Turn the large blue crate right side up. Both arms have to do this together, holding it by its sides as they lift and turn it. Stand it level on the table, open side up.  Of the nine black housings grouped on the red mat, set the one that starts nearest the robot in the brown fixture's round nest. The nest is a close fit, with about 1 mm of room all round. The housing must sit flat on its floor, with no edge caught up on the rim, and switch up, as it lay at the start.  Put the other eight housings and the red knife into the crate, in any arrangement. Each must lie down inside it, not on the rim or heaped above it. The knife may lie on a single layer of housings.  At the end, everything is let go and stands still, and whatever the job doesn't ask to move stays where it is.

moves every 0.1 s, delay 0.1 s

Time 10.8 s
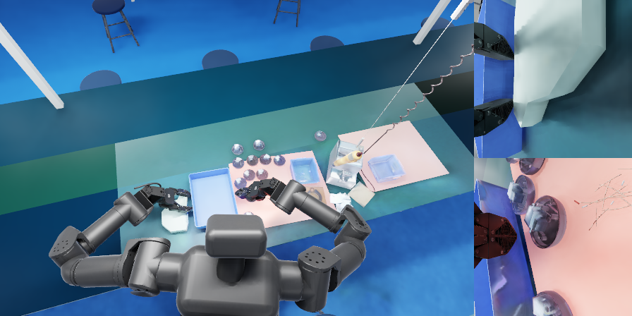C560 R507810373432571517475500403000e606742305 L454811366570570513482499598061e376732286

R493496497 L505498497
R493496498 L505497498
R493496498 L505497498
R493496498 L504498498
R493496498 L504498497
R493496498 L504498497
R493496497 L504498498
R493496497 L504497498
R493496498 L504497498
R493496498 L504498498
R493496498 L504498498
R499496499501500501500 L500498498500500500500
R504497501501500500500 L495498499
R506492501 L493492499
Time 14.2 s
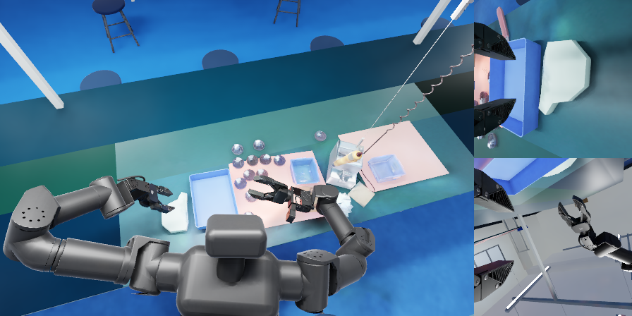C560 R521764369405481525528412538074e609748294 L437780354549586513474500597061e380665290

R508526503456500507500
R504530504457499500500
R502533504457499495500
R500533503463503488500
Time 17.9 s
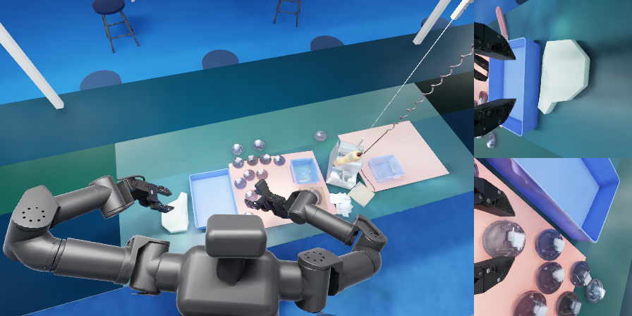C560 R525813375453574548571500570063e616737295 L437780354548587514474499597061e380665290

R499454503501500501490
R479454510500502503490
R461460514499503504490
R440475516498502504490
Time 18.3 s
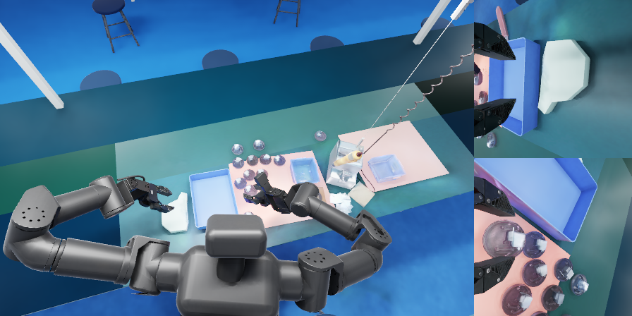C560 R520798376453574548573503568063e615735299 L437780354548587514474499597061e380665290

R436489519497502502490
R431496518498500501490
R432497519500499499490
R432498516502498497490
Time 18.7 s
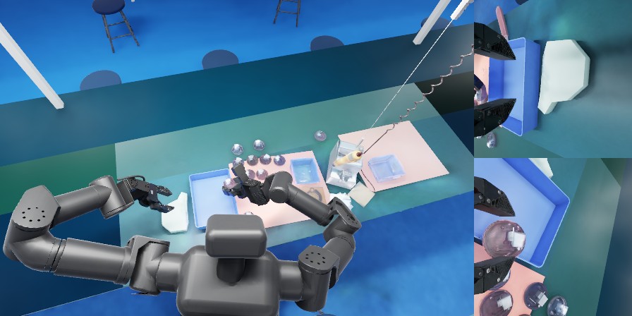C560 R496794383453574547575506566063e595744314 L437780354548587514474499597061e380665290

R431498515504496497490
R441502513504496498490
R451505511503497499490
R469510508
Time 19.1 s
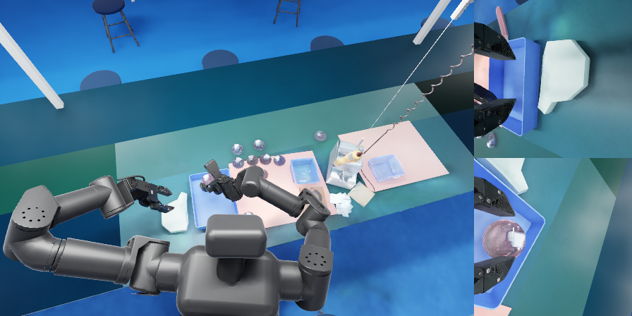C560 R471795388453574549573500569063e574747323 L437780354548587514474499597061e380665290

R480512504
R492509502
R496503499e498497503
Re501496503
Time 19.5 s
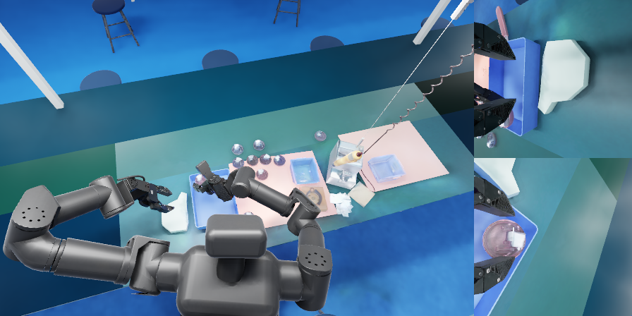C560 R464799389453574549572500569063e567748324 L437780354548587514474499597061e380665290

R501499502
R500499502
R500499502
hold
hold
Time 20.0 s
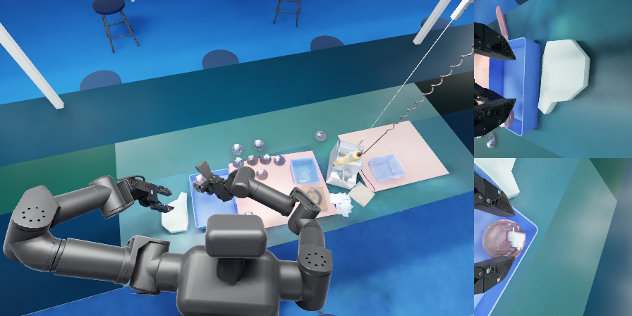C560 R464799389453574549572500569063e567747325 L437780354548587514474499597061e380665290

hold
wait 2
R500508498
R500516496
R501523495
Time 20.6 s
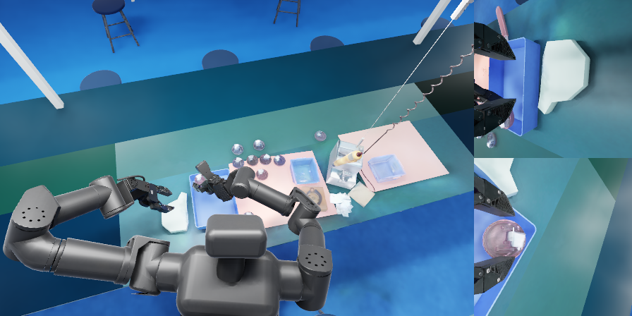C560 R464799390453573550572499569063e567748325 L437780354548587514474499597061e380665290

R500525498
R500523500
R498521500
R498517500
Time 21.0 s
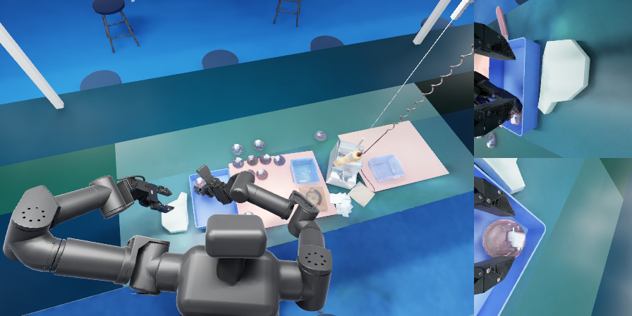C560 R464807390453573550572499569063e567750323 L437780354548587514474499597061e380665290

R498514500
R499508499500500500514
R499504498500500500508
R500502498499500500505e501497503
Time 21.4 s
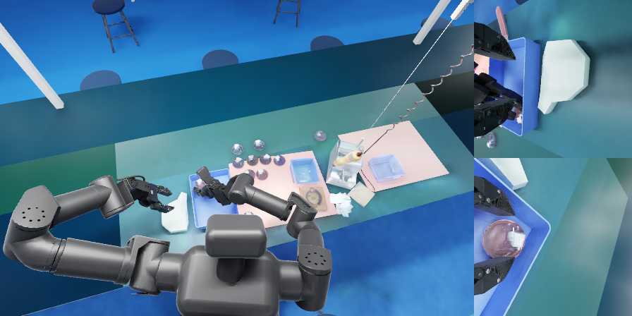C560 R463812390453573550572499569064e566751323 L437780354548587514474499597061e380665290

Re501496503
R502500501
hold
R501490500
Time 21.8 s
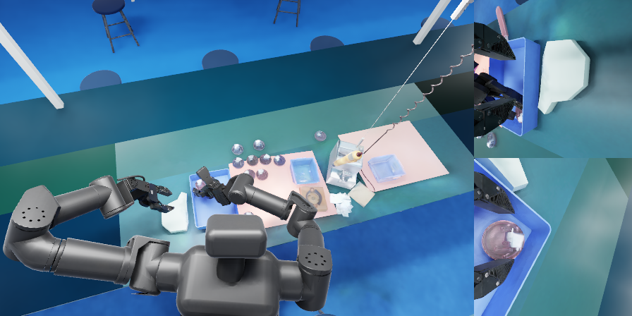C560 R463812390453573549572500569070e566750323 L437780354548587514474499597061e380665290

R501480499
R504462501
R508452503
R531460509502498501505
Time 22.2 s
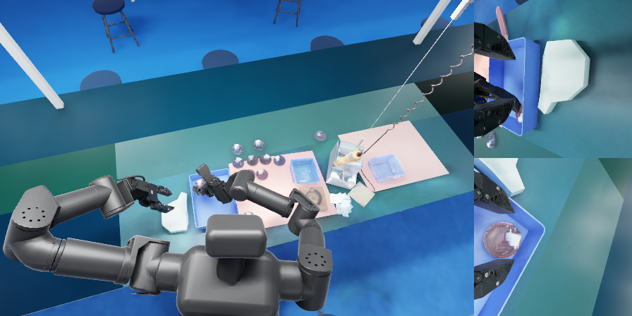C560 R464803389453574548572500569070e569747324 L437780354548587514474499597061e380665290

R551473511502497501505
R568491513501498500500
R566495512501497500500
R568499512e545491478
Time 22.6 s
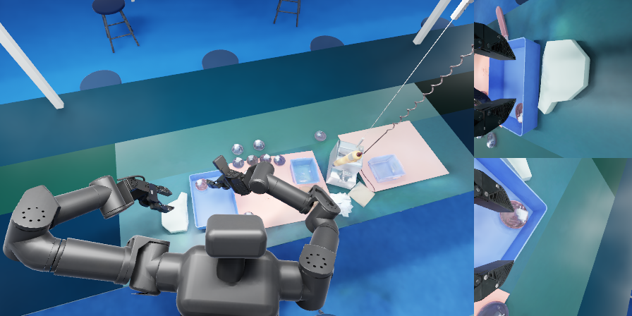C560 R484794394450573547569501572074e585741323 L437780354548587514474499597061e380665290

R567497512e540491476
R566500509
R567501510499501498500
R567499511499502498500
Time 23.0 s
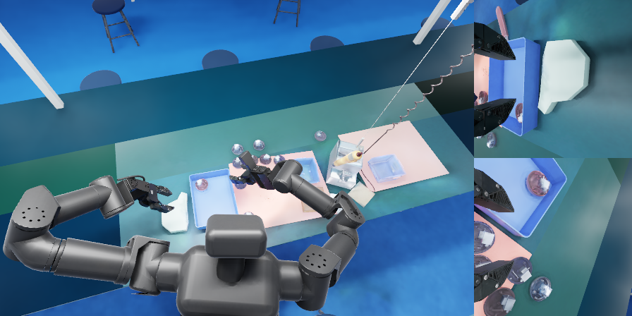C560 R510794399450573547568500573074e601737315 L437780354548587514474499597061e380665290

R566497512500503499500e526489477
R560509511500504500500e520497476
R552521508500504501500
R529529502
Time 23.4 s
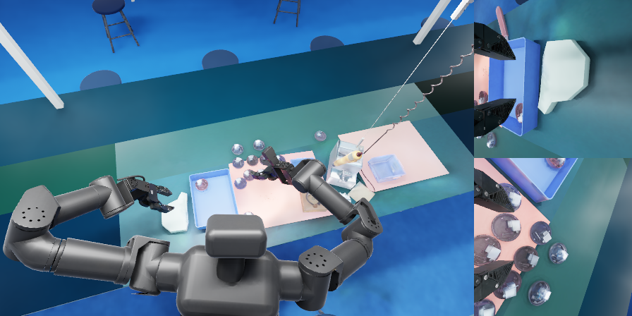C560 R535795405452573549571498571074e611733307 L437780354548587514474499597061e380665290

R512530499
R498519496
R498507497
R497500500
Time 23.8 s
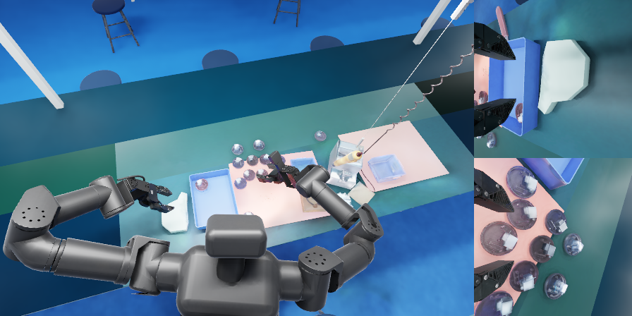C560 R540804405453573549572499570074e612735304 L437780354548587514474499597061e380665290

R498499500
R498499500
R498499500
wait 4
R499510500
R499521499
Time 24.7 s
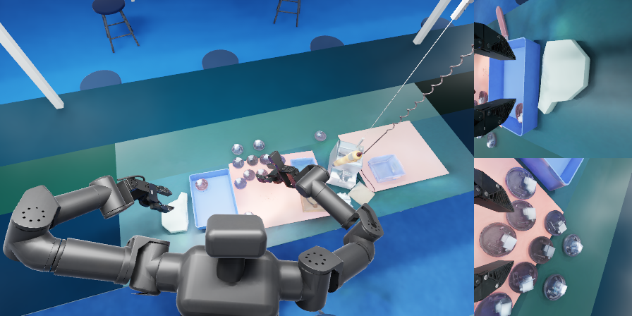C560 R540804405453573549572499570074e612735304 L437780354548587514474499597061e380665290

R499526497
R499524497
R499517499
R500514499
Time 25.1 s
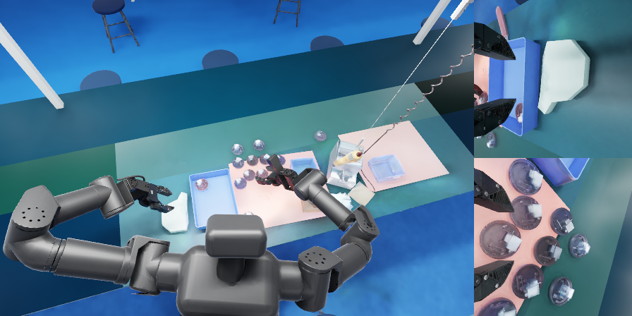C560 R539812405453573550572499570074e610738304 L437780354548587514474499597061e380665290

R500508500499500500479
R500504499499500500479
R500501499500500500483
R500501499500500500491
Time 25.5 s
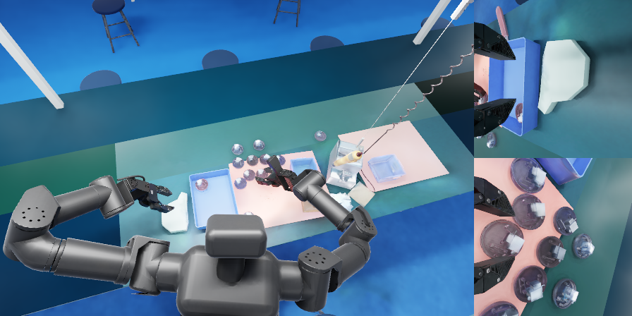C560 R539815405453573549572499570063e609739305 L437780354548587514474499597061e380665290

R500501499500500500491
R500501499500500500491
R500492499
R500484499
R501468501
R501457503
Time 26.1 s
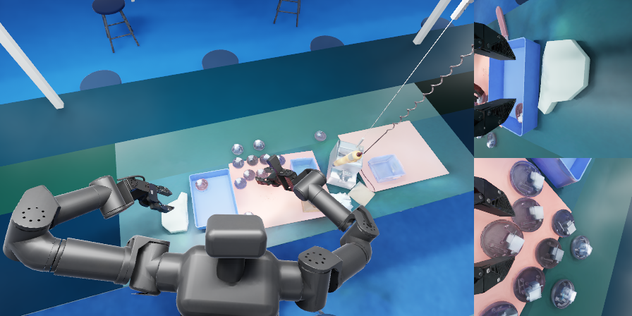C560 R539811404452573549572500570063e610737304 L437780354548587514474499597061e380665290

R485453498501499502490
R470456491501499503490e498501502
R453474483500498504490e489515504
R443490479499498505490
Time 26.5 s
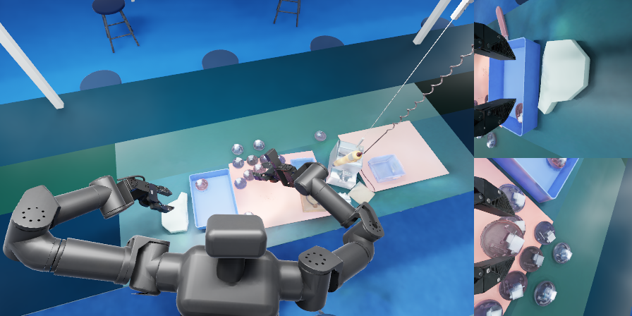C560 R532795402451572549571501570063e611735306 L437780354548587514474499597061e380665290

R439501474497497503490
R440501475498497501490
R440499477499495500490
R439500475498493499490
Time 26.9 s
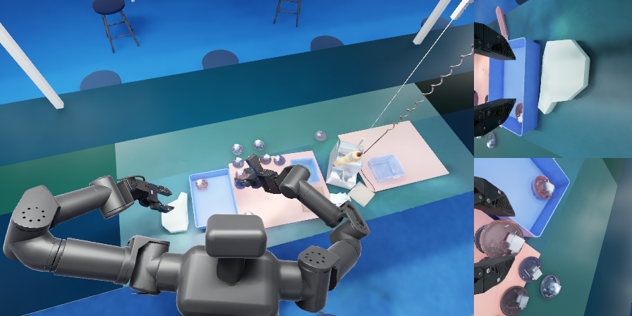C560 R509794392447571546569505572063e602743309 L437780354548587514474499597061e380665290

R440500476499492498490e460521516
R441498478501491497490e458520515
R441499477502491498490
R442499476502490498490
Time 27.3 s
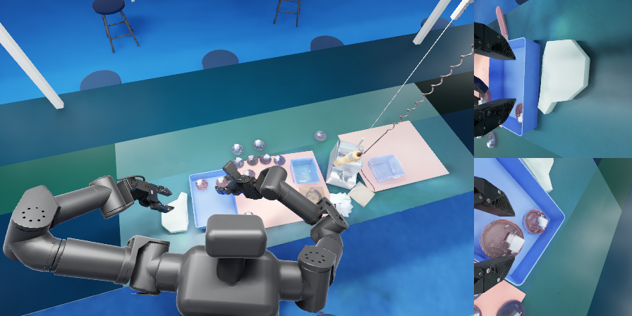C560 R486794383445573540561503579063e587750315 L437780354548587514474499597061e380665290

R451504480502492498490
R459506485502494499490
R474512490501497499490
R483513494
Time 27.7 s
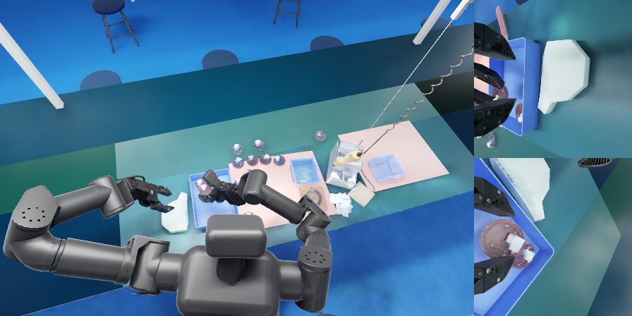C560 R470795375443573537554500584063e576752318 L437780354548587514474499597061e380665290

R494509497
R497504498
hold
hold
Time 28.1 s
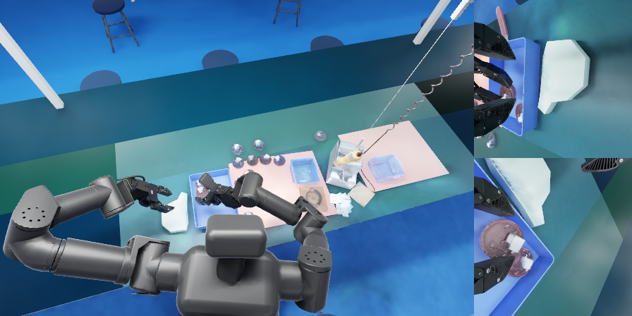C560 R466799373443573537553499585063e573754318 L437780354548587514474499597061e380665290

R500507500
R501515499
R501523498
R500524498
R498522498
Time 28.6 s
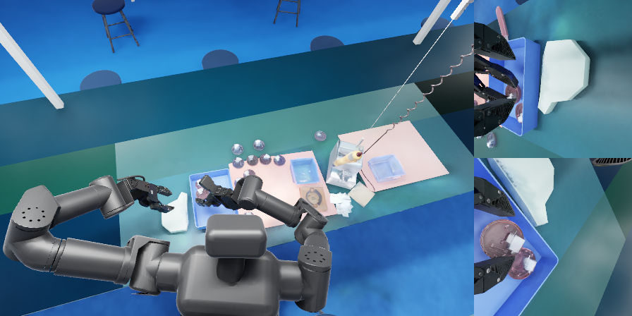C560 R465804373442573537553499585063e574755317 L437780354548587514474499597061e380665290

R498520499
R498517500
R498514500
R499508500499499500514
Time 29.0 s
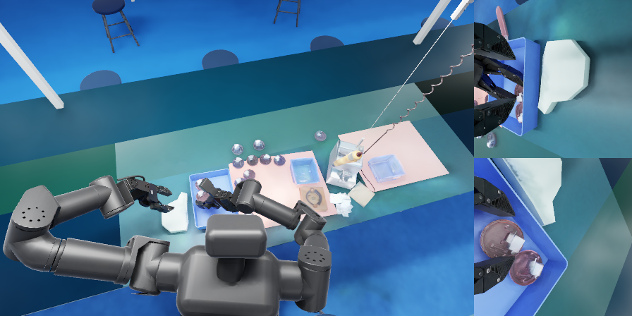C560 R465811373443573537553499585063e574756315 L437780354548587514474499597061e380665290

R499503499499500500508
R500499501500500500505
hold
hold
